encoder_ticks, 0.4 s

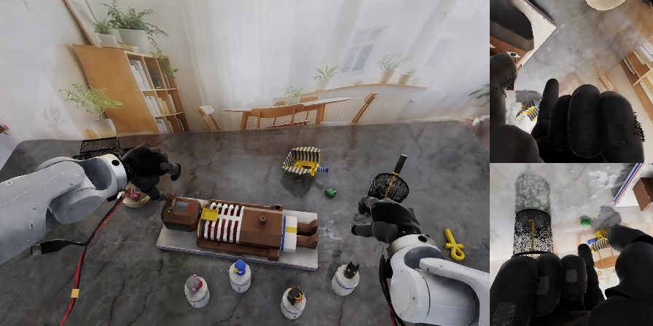R joints -67 -19 20 -112 3 40 -36, 439 -277 115, 44 54 -72, -79 61 -3, 34, tips -18 -129 217, -4 -164 202, -6 -114 116, 1 -118 100, 4 -112 83. L joints 43 -35 -22 -88 47 -9 -5, 530 187 133, -9 -23 -97, 94 -33 -1, 43, tips -24 141 199, -14 189 192, -14 134 98, -5 130 90, 3 129 80. Camera 93 -19 711, 66 1 -75, -1 -100 -2
1291,1829,2277,771,2082,2504,1639,34,-18,-129,217,-4,-164,202,-6,-114,116,1,-118,100,4,-112,83,2538,1645,1796,1050,2586,1950,1988,43,-24,141,199,-14,189,192,-14,134,98,-5,130,90,3,129,80

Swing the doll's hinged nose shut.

1230,1853,2310,806,2192,2485,1530,40,-19,-128,217,-5,-165,202,-6,-114,116,1,-118,100,4,-112,83,2535,1630,1797,1023,2586,1976,1960,42,-24,140,199,-14,189,192,-14,134,98,-5,130,90,3,129,80
